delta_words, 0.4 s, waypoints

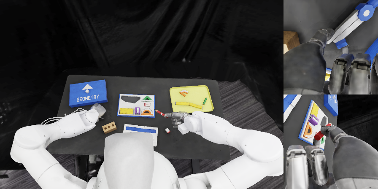R 141 975 321, -94 33 11, -34 -92 -18, 11, tips -40 -87 194, -40 -104 194, -22 -77 99, -3 -78 93, 16 -85 82. L -298 1128 375, -33 94 10, 29 0 96, 36, tips -50 70 198, -51 116 198, -28 75 100, -8 77 94, 9 86 86. Camera 1154, 0 90 43, 100 0 0

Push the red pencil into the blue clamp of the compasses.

R left 7 up 2 tipaway 3 ccw 2 tipleft 5 close 11t500501500i500500500m500500500 L right 4 up 25 near 1 tipnear 1 tipright 3 close 6t500500500r500500500l500500500
